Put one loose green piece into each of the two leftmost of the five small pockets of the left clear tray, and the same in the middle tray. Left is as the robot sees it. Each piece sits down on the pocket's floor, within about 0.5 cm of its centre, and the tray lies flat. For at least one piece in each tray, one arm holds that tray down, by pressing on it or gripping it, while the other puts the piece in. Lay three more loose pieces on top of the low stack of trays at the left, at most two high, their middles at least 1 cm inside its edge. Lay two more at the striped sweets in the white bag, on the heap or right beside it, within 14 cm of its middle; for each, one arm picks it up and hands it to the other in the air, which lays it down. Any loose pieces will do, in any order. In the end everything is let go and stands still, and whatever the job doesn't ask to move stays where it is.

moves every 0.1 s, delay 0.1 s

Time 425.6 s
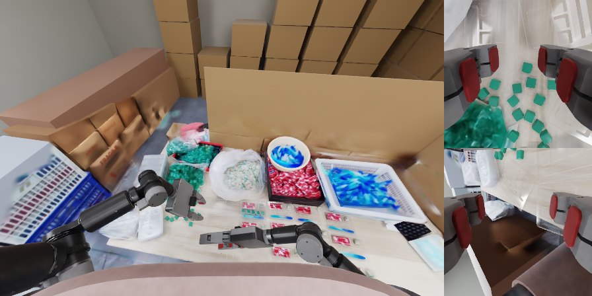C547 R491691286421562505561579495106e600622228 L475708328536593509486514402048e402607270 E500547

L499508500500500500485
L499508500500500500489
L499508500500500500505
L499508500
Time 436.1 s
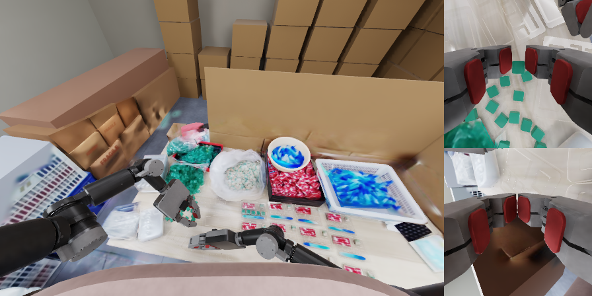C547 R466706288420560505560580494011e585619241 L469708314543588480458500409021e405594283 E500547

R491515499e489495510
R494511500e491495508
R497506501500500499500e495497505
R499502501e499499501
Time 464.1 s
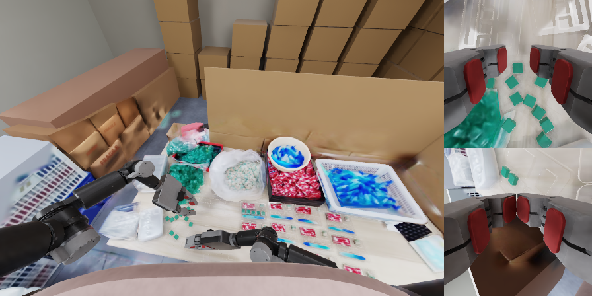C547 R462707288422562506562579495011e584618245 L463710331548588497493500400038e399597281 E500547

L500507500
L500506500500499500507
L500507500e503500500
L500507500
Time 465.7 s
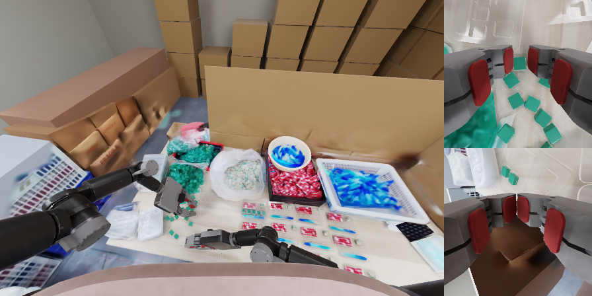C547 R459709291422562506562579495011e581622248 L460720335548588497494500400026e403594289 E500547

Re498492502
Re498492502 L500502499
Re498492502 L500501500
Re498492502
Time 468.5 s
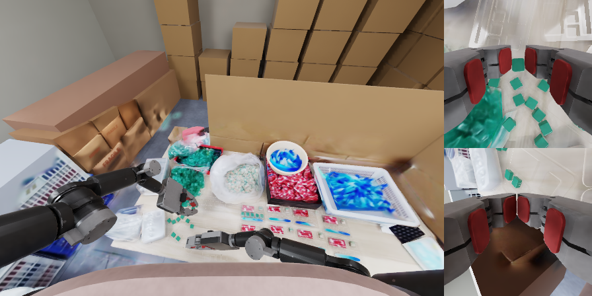C546 R460719293421562507561579494011e579619256 L463722337548588501502500400022e410589292 E500547

L505497506e484523490
L518490512502499497500e487516494
R499498500 L521489512502499496500e486509501
L518490510503500496500e485504505
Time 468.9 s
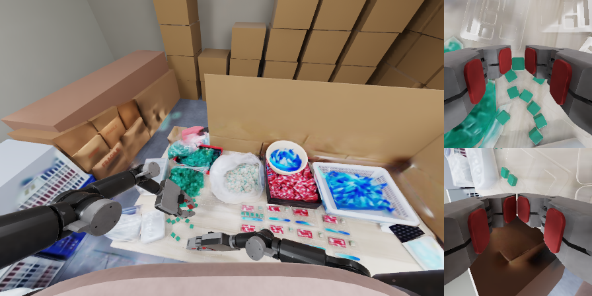C546 R461719293422562506562579494011e579618256 L461723335546589499503498400022e410592289 E500547

L516490510503500497500e486502505
R499496502e507510491 L516492503502502498500e494502505
R501500502e510518488 L514492508502502498500e502501506
R501503502e507513495 L523487511502500495500e497502506
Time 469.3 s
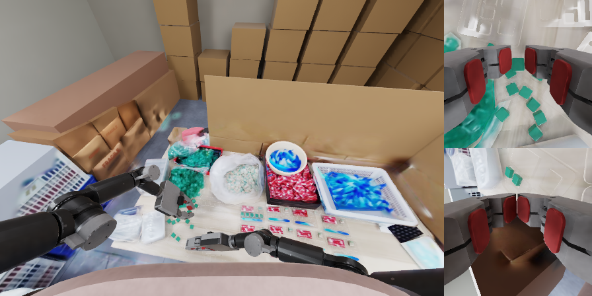C547 R459722291421561505561579495011e577619256 L458727333545590500503498400022e407596287 E500547

R501503501e503507499 L517490511503500496500e494500506
R502503497e504508496 L514490512503500497500e495499506
R501501498e506510495 L516488513503500497500e496500506
Re506509496 L516488513503500497500e496500506
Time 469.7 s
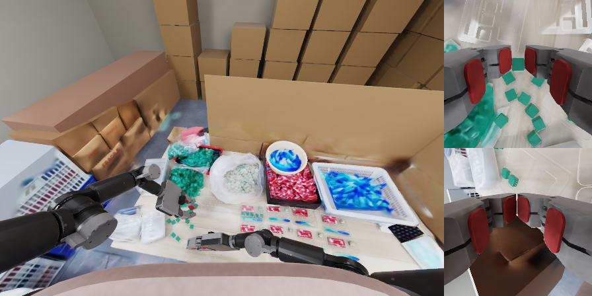C546 R461720293422562506562579495011e578618257 L460724335546589499502498400022e408594289 E500547

Re506509496 L516488513503500497500e495500506
Re506509496 L510493508e494501505
Re506509496 L506496504e492503505
Re506509496 L504497503e492504504
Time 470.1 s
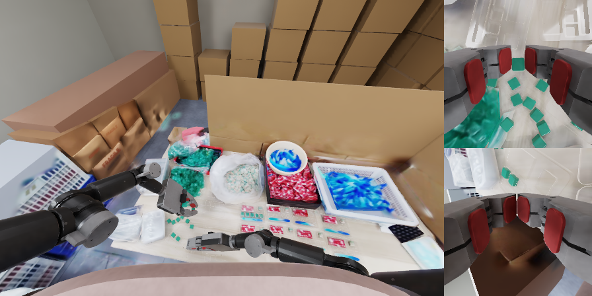C546 R461721292422562506562579495011e578618257 L463722337547588501502500400022e409593289 E500547

Re507509496 L501498501e492504504
Re506509496 L501499501e491504504
Re500499501
R500500498499500500500e500500500
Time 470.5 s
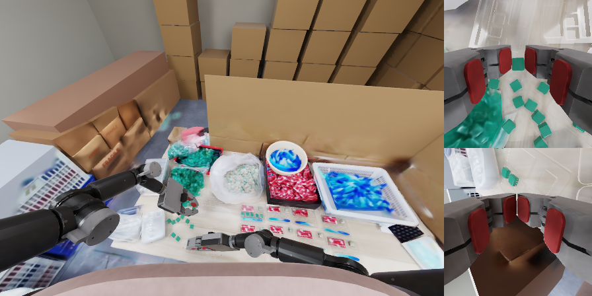C546 R460720292422562506562579494011e578618256 L464722338548588502502501400022e410593289 E500547

R502500495497500499500e499500497
R503500494496500497500e500502495
R506502495496501496500e500502494
R509503497495502495500e500502493
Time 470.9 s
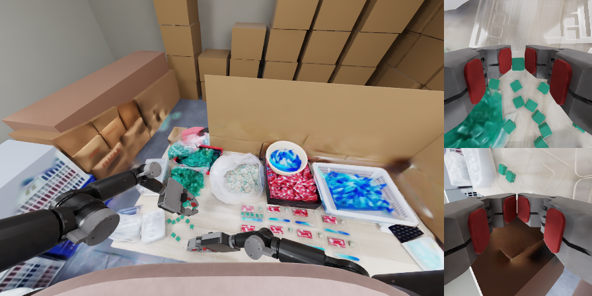C546 R462721291424564503564576490011e578619255 L464722338548588502502501400022e410593289 E500547

R514506499495503494500e500502492
R519507505496505492500e500503491
R524508510496507491500e500503490
R529508517497509490500e500502490
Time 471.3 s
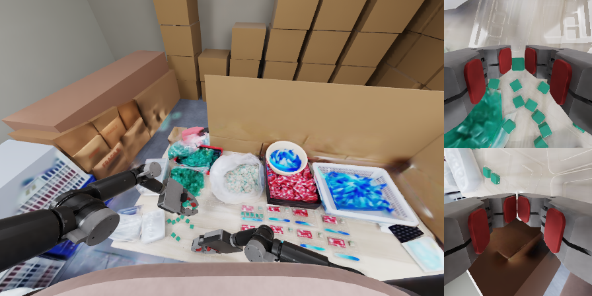C546 R469723291431572503571568481011e578620251 L464722338548588502502501400022e410593289 E500547

R534508523497512489500e500502490
R538507527499514489500e501502490
R542505530500515489500e501502490
R543502531500516489500e500502491
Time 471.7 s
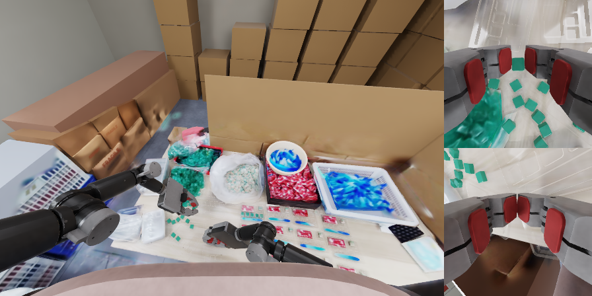C546 R484727302445583512576555464011e578621247 L464722338548588502502501400022e410593289 E500547

R540499531501516491500e500501492
R537497527502514493500e501502492
R533496523502513494500e502501493
R525496517502510496500e501501495
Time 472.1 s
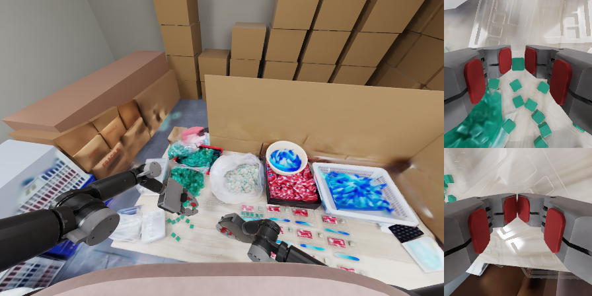C546 R502727314461589524572545448011e579622243 L464722338548588502502501400022e410593289 E500547

R513498509501505498500e501500497
R504499503e500500500
hold
hold
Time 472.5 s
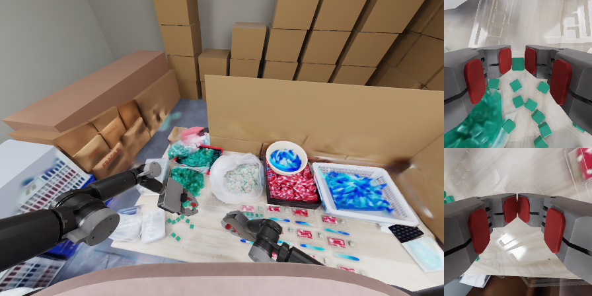C546 R508726317466590527570544443011e579622242 L464722338548588502502501400022e410593289 E500547

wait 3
R500501501
R500502501
R500502500
R500503500e510502507
R500502500e512502509
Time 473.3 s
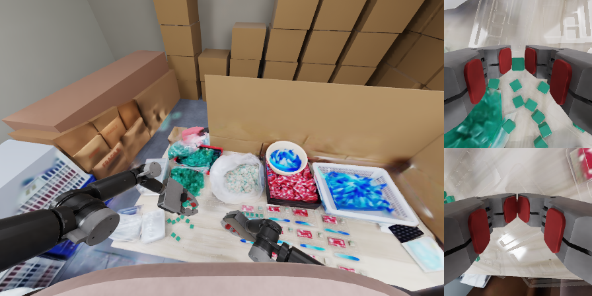C546 R507727317466590527569544443011e579622242 L464722338548588502502501400022e410593289 E500547

R502502501
R501503500
R500503500
R500503500
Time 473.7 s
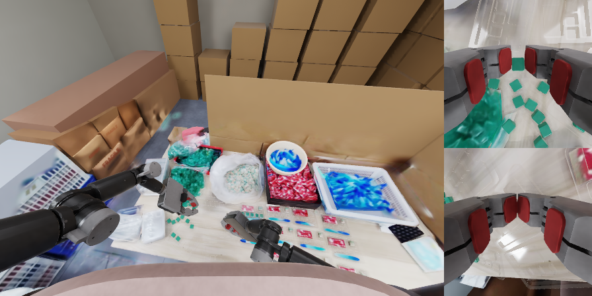C546 R508728317466590527569544443011e582623245 L464722338548588502502501400022e410593289 E500547

hold
R500502500
R500502500e505501505
R500503500e506501505
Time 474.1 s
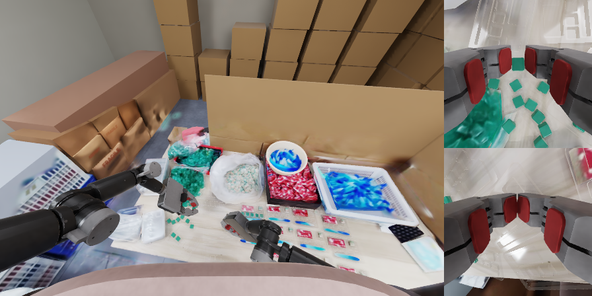C546 R507728317466590527569544443011e582622245 L464722338548588502502501400022e410593289 E500547

R501503501
hold
R500502500
R500503500
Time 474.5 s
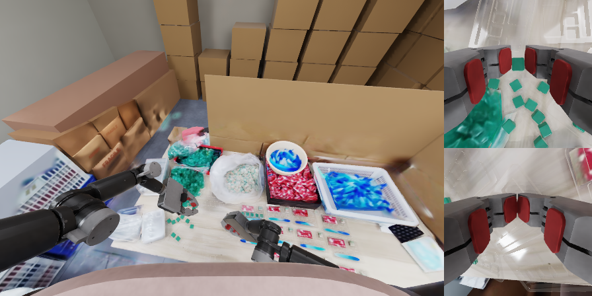C546 R508729317466590527569544443011e583623246 L464722338548588502502501400022e410593289 E500547

R500503500
R500503500
hold
R500500500
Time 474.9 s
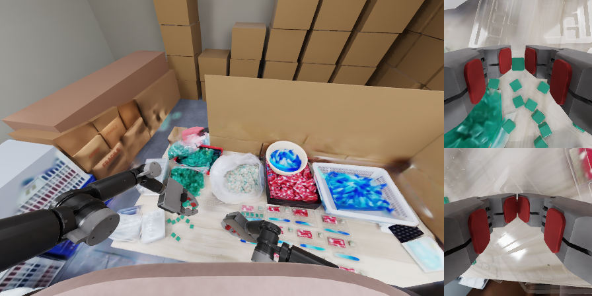C546 R507730317466590527570544443011e583622246 L464722338548588502502501400022e410593289 E500547

hold
hold
hold
R500501500
R500502500
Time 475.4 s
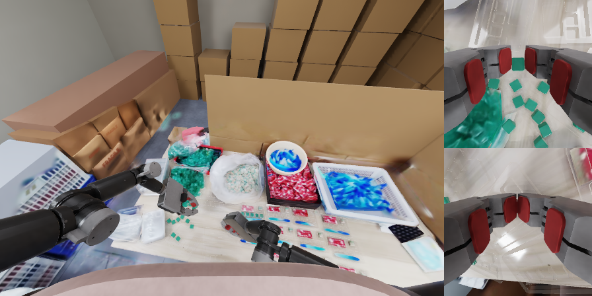C546 R507730317466590527570544443011e583622247 L464722338548588502502501400022e410593289 E500547

hold
hold
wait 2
L506500498499499499500
L512501496499499498500
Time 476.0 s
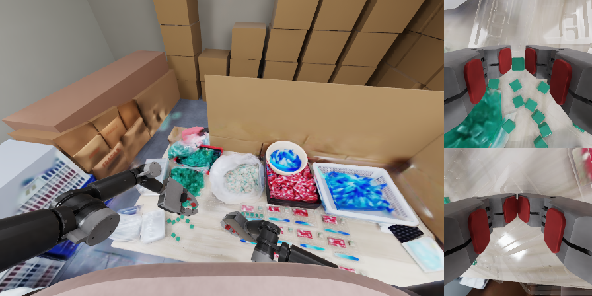C546 R507730318465590527570544443011e583622247 L464722338548588502503500400022e410593289 E500547

L512502495
L511502494499500498500
L512502494e500508495
L512503493499499499500
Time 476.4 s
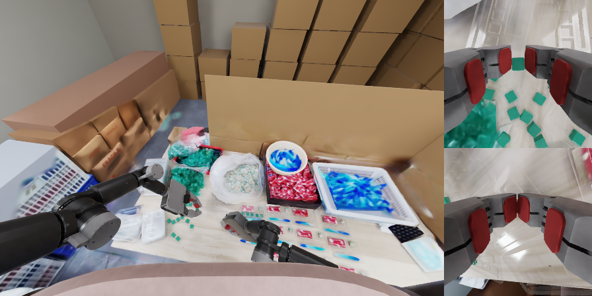C546 R507730318465590527570544443011e583622247 L469722336550586501503500400022e411595288 E500547

L512502493499499498500
L513501493
L513502493499499498500
L510501495
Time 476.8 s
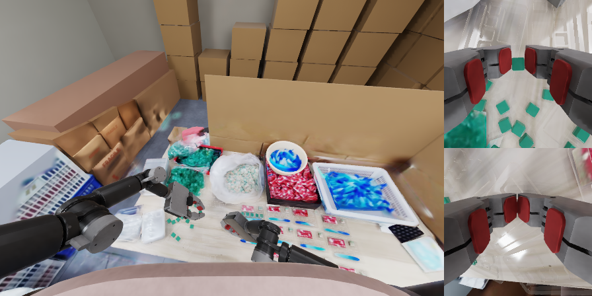C546 R507730318465590527570544443011e583622247 L474723333552585500504498400022e412596287 E500547

L508502493
L508502491
L510501490e514473514
L511500490501499500500e512480510
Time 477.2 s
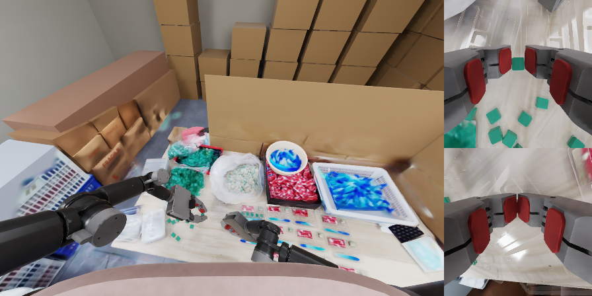C546 R507730318465590527570544443011e583622247 L478724329553585500505497400022e416593288 E500547

L506503490
L510501489
L509502489
L506501492
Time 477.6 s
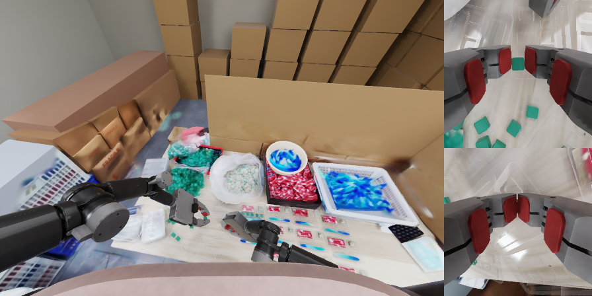C546 R507730318465590527570544443011e583622247 L482725325553585501505498400022e420586291 E500547

L503501492
L502502490501500501500
L502502490
L502501490
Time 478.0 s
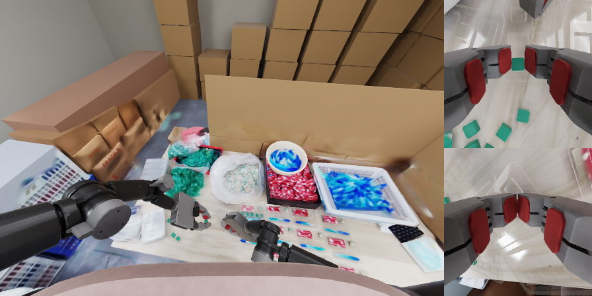C546 R507730318465590527570544443011e583622247 L483726321552585502505499400022e422584291 E500547

L501502491500501501500
L502502493
L502501493
L501501493500500501500
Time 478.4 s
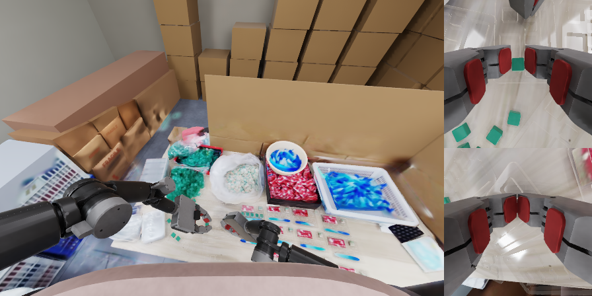C546 R507730318465590527570544443011e583622247 L484726317551586502505499400022e424582291 E500547

L501501495
L501501495
L501501495
L501500497
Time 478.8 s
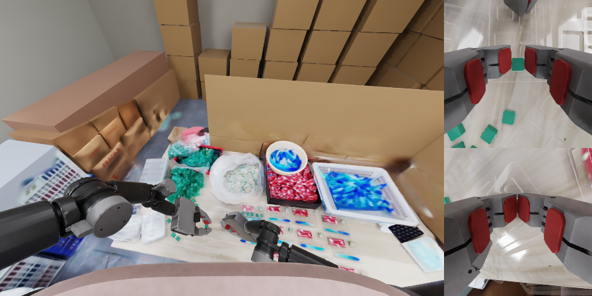C546 R507730318465590527570544443011e583622247 L484727315550586502504499400022e425581291 E500547

L500500497500500501500
L500501497
L501501497e497498501
L500501497
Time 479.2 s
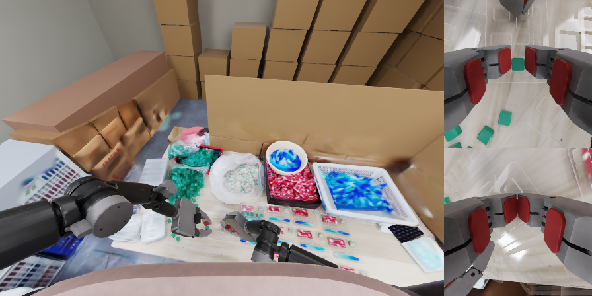C546 R507730318465590527570544443011e583622247 L484727313550587502504499400022e426581291 E500547

L501500497501500500500
L500500498
L500500498
L500501498
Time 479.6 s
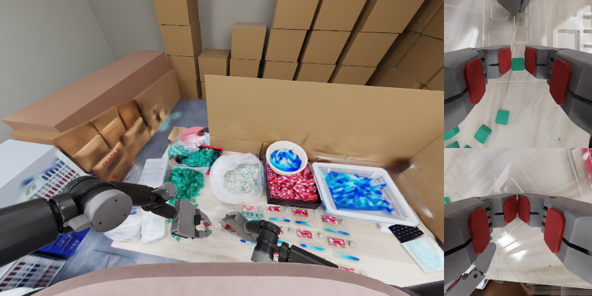C546 R507730318465590527570544443011e583622247 L484727312550587502504500400022e425580292 E500547

L501501497500500501500
L501500498
L501500498
L500501498
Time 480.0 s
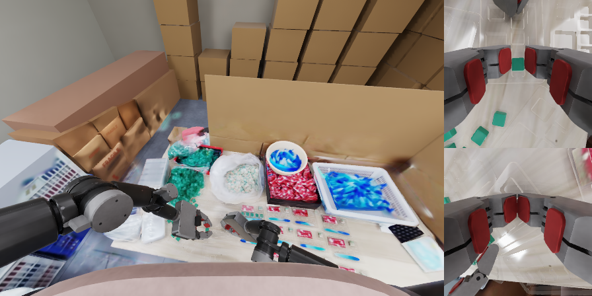C546 R507730318465590528570544443011e583622247 L485727311549587502504500400022e426579291 E500547

L500501498
L499501497500501501500
L500500498
Le496500501
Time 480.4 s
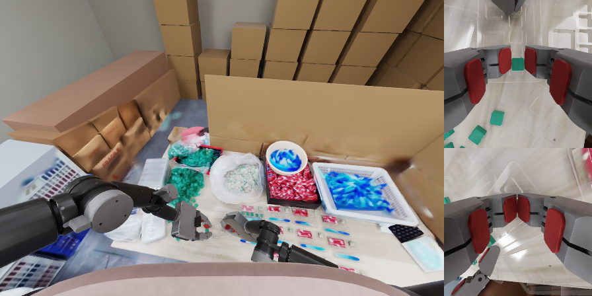C546 R507730318465590528570544443011e583622247 L485728310549587502504500400022e426579291 E500547

Le495501501
hold
hold
hold
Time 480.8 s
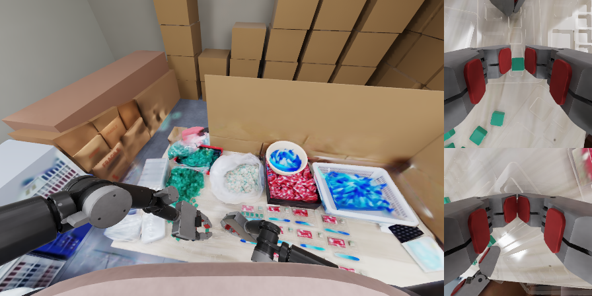C546 R507730318465590528570544443011e583622247 L485727310548588502503500400022e426579291 E500547

hold
hold
hold
hold
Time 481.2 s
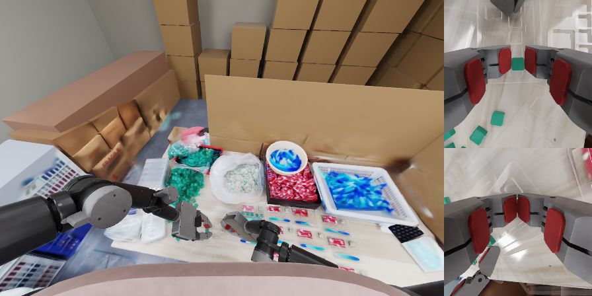C546 R507730318465590528570544443011e583622247 L485727310548588502503500400022e426579291 E500547

hold
L499501500498500500500
L499501501497500500500
L498501501
L498501501
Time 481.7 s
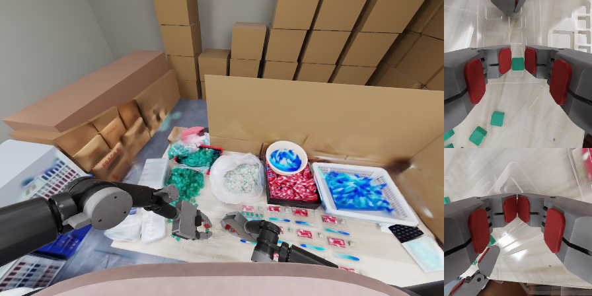C546 R507730318465590528570544443011e583622247 L485727311548587500504498400022e425580291 E500547

L498501501501500500500
L498501500
L498501500
L498501501501500500500
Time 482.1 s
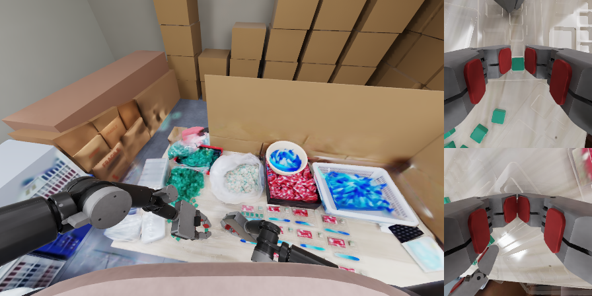C546 R507730318465590528570544443011e583622247 L484728311548588501503499400022e425580291 E500547

L498501501
hold
hold
hold
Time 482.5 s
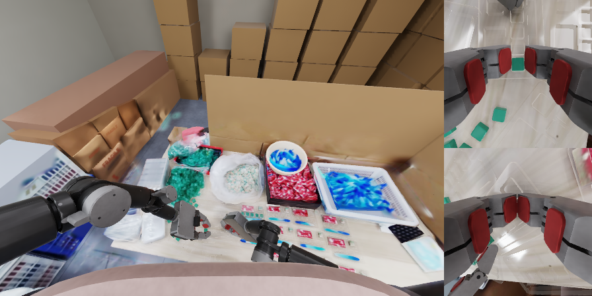C546 R507730318465590528570544443011e583622247 L483728311548588502503500400022e424580292 E500547

hold
L501502499
L502503499
L501503499
L501503500
L501502500500500500509
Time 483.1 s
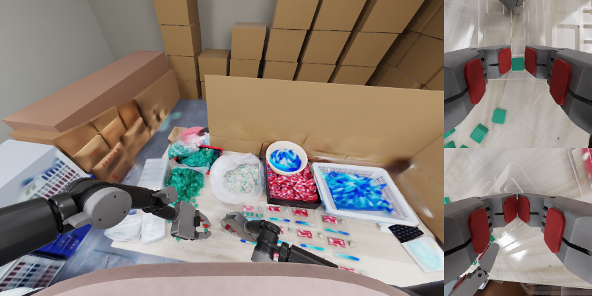C546 R507730318465590528570544443011e583622247 L483729311548588502504500400022e424581291 E500547

L500501500500500500509
L499500500500500500510
L500500500500500500507
L500498500
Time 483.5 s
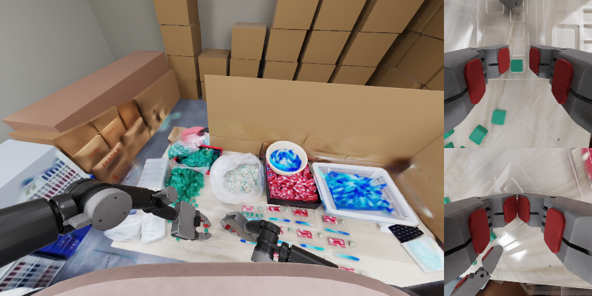C546 R507730318465590528570544443011e583622247 L483729311548588502503500400034e425581291 E500547

L500495500
L500492501500500500540
L500490501500500500540
L499488502498494501540
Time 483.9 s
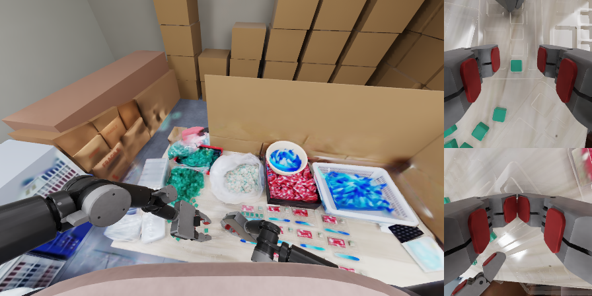C546 R507730318465590528570544443011e583622247 L483727311548588502503500400070e425578292 E500547

L497486504496488502533
L497485505495487502514
L497486505495487502500
L497489504496487503500
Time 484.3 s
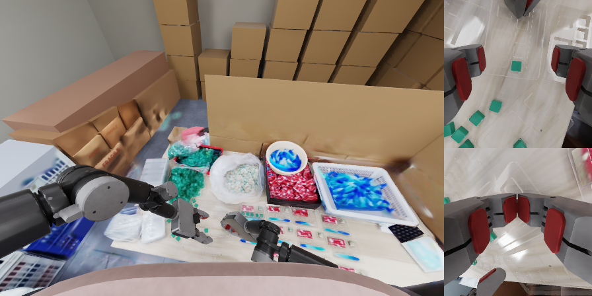C546 R507730318465590528570544443011e583622247 L482721312546589504520494402106e427571293 E500547

L499494503498493502500
L500498501
hold
hold
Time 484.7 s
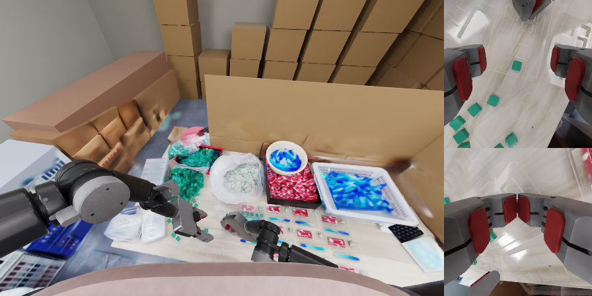C546 R507730318465590528570544443011e583622247 L482719313543590506529492405106e430567293 E500547

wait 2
L496500505499499500500
L493499509498498500500
L493499508498498501500
L493499508499497501500
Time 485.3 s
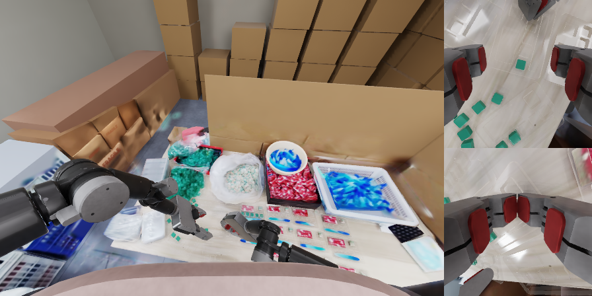C546 R507730318465590528570544443011e583622247 L480718315543590505531490405106e429567294 E500547

L492499510499497500500
L491499511498497500500
L490499511498497501500
L490499510
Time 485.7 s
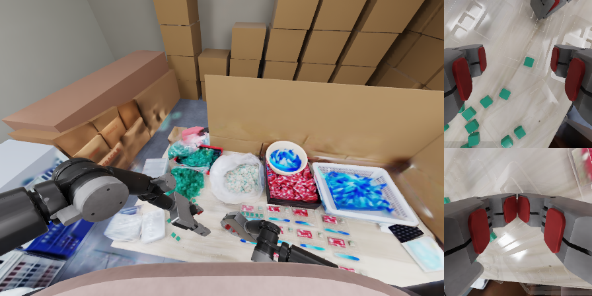C546 R507730318465590528570544443011e583622247 L477718319542590504535488407106e428567294 E500547

L491498510499498500500
L491498510499497501500
L491498511499497501500
L491498510499497501500
